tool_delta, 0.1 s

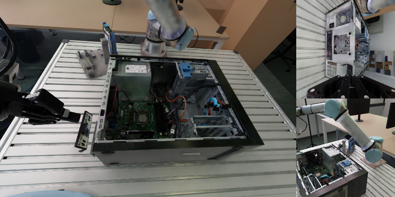R -152 300 151, 84 54 5, 54 -84 3, 0. Camera 485, 8 80 60, 99 -10 0

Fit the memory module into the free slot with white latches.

R501499472500500500526
